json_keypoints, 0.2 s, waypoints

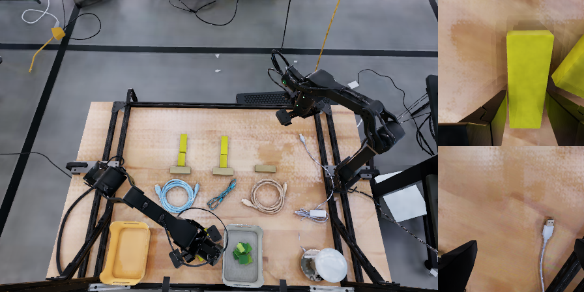R 227 -284 138, 1 0 -100, 44 -90 1, 80. L -253 75 15, -16 -10 -98, 56 -83 0, 27. Camera -298 11 1043, 41 0 -91, 2 -100 1
{"right": {"points": [225.8, -283.5, 257.6, 204.7, -239.4, 137.2, 249.0, -328.6, 138.0]}, "left": {"points": [-234.1, 87.3, 133.3, -239.6, 55.7, 15.2, -265.9, 95.1, 15.4]}}

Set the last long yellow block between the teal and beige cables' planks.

{"right": {"points": [226.0, -283.5, 257.8, 204.9, -239.4, 137.4, 249.2, -328.6, 138.2]}, "left": {"points": [-234.3, 87.5, 149.7, -243.6, 61.4, 31.7, -262.5, 89.6, 31.9]}}
